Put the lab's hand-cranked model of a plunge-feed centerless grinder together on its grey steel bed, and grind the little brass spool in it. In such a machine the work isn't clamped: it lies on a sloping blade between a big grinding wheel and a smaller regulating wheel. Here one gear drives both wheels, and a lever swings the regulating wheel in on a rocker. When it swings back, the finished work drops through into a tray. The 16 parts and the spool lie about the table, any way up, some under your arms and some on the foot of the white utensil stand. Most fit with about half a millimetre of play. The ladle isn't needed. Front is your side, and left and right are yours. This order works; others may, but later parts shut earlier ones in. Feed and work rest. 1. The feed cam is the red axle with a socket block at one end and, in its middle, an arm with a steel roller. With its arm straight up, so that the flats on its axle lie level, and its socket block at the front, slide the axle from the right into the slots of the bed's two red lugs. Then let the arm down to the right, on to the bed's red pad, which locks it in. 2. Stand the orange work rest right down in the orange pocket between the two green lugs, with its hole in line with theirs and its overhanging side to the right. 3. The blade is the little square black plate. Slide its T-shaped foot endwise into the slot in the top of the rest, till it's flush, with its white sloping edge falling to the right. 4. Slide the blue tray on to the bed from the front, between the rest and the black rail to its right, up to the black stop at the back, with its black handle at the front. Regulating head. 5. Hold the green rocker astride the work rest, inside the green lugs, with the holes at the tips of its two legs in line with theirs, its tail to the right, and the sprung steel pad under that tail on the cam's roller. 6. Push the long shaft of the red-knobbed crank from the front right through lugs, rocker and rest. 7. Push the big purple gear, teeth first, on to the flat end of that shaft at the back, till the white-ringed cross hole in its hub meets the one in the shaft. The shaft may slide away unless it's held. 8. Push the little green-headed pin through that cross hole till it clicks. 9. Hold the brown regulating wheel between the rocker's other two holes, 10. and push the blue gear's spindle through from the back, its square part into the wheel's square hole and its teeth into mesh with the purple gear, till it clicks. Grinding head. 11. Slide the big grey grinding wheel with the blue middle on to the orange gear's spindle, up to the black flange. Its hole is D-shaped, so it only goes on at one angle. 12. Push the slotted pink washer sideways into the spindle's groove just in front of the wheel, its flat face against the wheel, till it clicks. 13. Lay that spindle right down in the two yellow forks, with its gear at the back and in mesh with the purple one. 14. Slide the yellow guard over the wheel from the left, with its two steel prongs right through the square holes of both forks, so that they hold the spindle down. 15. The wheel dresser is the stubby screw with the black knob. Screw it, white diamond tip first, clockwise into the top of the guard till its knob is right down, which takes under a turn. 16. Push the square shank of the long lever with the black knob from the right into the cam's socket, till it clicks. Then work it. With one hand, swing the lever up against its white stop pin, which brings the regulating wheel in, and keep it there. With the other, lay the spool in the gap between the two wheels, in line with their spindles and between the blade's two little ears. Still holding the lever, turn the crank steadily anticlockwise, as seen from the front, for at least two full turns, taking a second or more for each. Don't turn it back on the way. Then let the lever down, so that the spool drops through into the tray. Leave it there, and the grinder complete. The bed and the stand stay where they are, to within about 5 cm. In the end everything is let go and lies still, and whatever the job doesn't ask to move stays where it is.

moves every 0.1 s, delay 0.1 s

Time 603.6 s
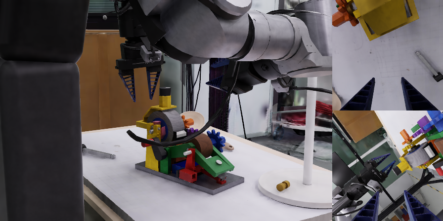C512 R525535508451532581473583451041e513502413 L485560557510599496408508462043e436458595

R499498501505498496500 L489509506498493500500
R498498500505498496500 L491508507499492499500
R499499500503499497500 L493506505500494499500
R499499500504499497500 L493506503499495500500
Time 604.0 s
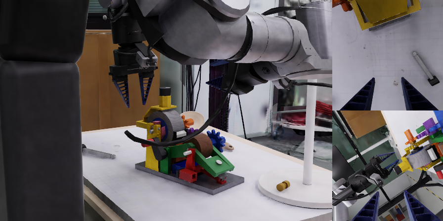C512 R524535508451530582479587456041e512502414 L481563559511599495412508453043e431460596

R499498500505498496500 L491508504498493500500
R499498500505498496500 L489509506499492500500
R499498500505498495500 L488509506499493500500
R498498500505499496500 L489509505499493499500
